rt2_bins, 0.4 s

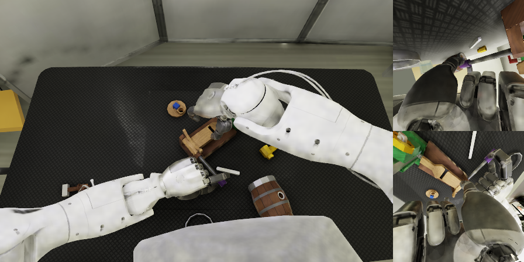R 500 25 129, 1 -2 -100, -77 -63 0, 54, tips -47 -66 202, -42 -127 202, -18 -77 99, 1 -78 93, 19 -85 82. L 371 -10 52, 25 -72 -65, 46 -50 73, 15, tips -43 86 193, -43 110 195, -21 74 101, -1 77 95, 18 83 84. Camera 176 52 786, 42 0 -91, 1 -100 0

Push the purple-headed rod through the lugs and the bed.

0 128 128 128 128 128 128 105 128 128 128 128 128 128 128 128 128 128 128 128 128 128 128 127 127 129 127 128 126 255 128 128 128 128 128 128 128 128 128 128 128 128 128 128 128
